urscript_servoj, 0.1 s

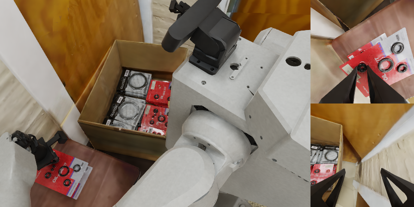R joints 2 -5 -33 130 55 -38 83, 469 -430 212, 78 3 -63, 33 -87 37, 89. L joints 70 76 -91 -106 5 13 71, 465 362 86, -10 -17 -98, -97 26 6, 24. Camera -14 342 979, 31 -40 -86, -79 -61 0
servoj([0.0419, -0.0798, -0.5836, 2.2754, 0.9656, -0.6681, 1.4475]) # right
rq_move(3) # right
servoj([1.2155, 1.3268, -1.5861, -1.8528, 0.0911, 0.2300, 1.2439]) # left
rq_move(187) # left

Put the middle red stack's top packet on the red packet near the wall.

servoj([1.1902, 1.3144, -1.6023, -1.8374, 0.0823, 0.2141, 1.2064]) # left
rq_move(255) # left
